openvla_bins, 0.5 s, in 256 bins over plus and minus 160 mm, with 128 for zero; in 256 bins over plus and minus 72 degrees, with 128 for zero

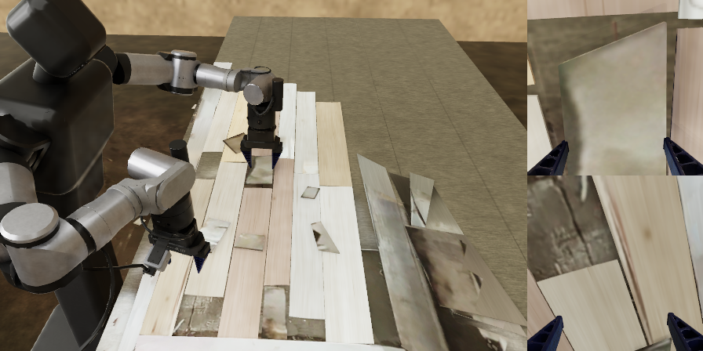R -187 210 1034, 1 81 59, -94 -20 29, 77. L -6 -33 1488, 1 81 59, 99 6 -10, 72. Camera 875, -1 -81 -59

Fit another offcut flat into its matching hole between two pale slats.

128 128 128 128 128 128 187 128 128 127 128 128 128 160
